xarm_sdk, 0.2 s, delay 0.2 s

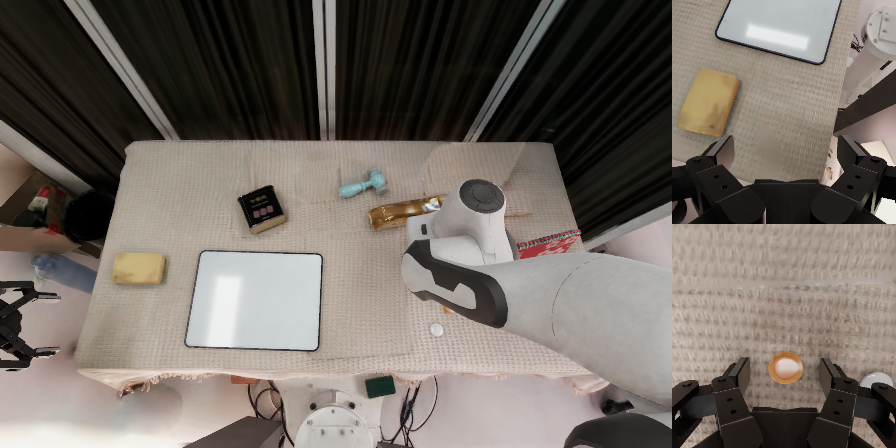R 557 -160 19, 0 -2 -100, 98 18 0, 58. L 262 539 169, 20 -43 -88, -91 -42 0, 85. Camera 260 36 843, 39 5 -92, 17 -99 2
right.set_servo_cartesian([557.3, -160.1, 19.3, 180.0, 0.9, 100.1])
right.set_gripper_position(578)
left.set_servo_cartesian([261.9, 538.7, 168.8, 180.0, -28.3, -65.0])
left.set_gripper_position(847)

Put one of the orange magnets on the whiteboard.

right.set_servo_cartesian([556.1, -160.1, 20.3, 180.0, 0.4, 100.1])
right.set_gripper_position(177)
left.set_servo_cartesian([261.9, 538.9, 168.8, 180.0, -28.2, -65.0])
left.set_gripper_position(849)
